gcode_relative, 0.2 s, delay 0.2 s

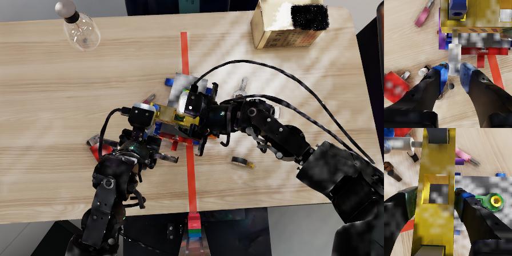R 318 17 129, 21 73 -65, 96 -28 -1, 34. L 277 90 138, 50 -14 -86, -30 -95 -1, 13. Camera 154 1 750, 22 -2 -98, -5 -100 1

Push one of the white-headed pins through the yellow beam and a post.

T1 G91 G1 X0.0 Y0.0 Z0.0 A0.0 B0.0 C0.0 S0.0
T2 G91 G1 X5.5 Y-1.2 Z0.0 A0.1 B0.0 C-0.1 S0.0
